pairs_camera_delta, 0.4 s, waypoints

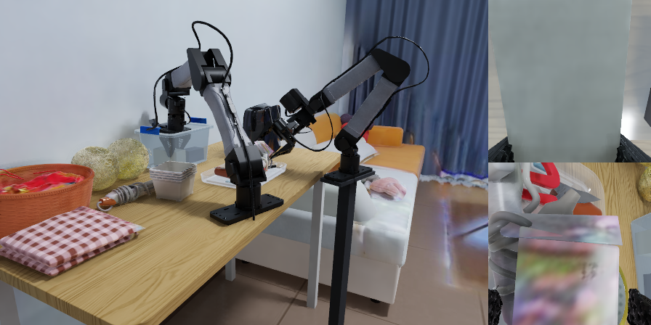R 73 -50 1165, -77 62 -15, -64 -74 20, 76. L -248 -35 1236, -11 94 32, 50 -22 84, 48. Camera 349, 0 -96 -26

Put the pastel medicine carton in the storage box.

R: position x=+1 y=+0 z=-1 rotation rx=-0.4 ry=-0.2 rz=+0.0 grip=-9 | L: position x=+0 y=+1 z=-1 rotation rx=-0.3 ry=+0.0 rz=+0.3 grip=-4
